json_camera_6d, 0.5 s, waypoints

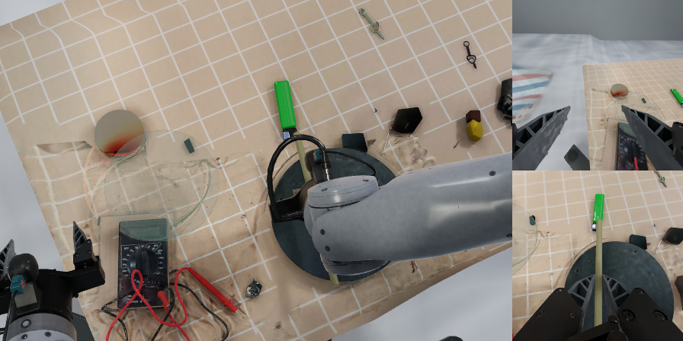R 82 33 1020, -7 -10 99, 98 -21 4, 10. L -264 88 889, -22 -60 77, 96 -28 5, 78. Camera 1052, 0 -27 -96
{"right": {"position": [0.082, 0.033, 1.020], "rotation": [-0.209, -0.971, -0.116, 0.976, -0.215, 0.043], "gripper": 0.010}, "left": {"position": [-0.264, 0.088, 0.889], "rotation": [-0.182, -0.746, -0.640, 0.958, -0.281, 0.055], "gripper": 0.078}}

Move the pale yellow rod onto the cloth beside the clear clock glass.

{"right": {"position": [0.040, 0.031, 1.003], "rotation": [-0.258, -0.955, -0.148, 0.960, -0.271, 0.073], "gripper": 0.000}, "left": {"position": [-0.264, 0.088, 0.889], "rotation": [-0.182, -0.746, -0.640, 0.958, -0.281, 0.055], "gripper": 0.078}}
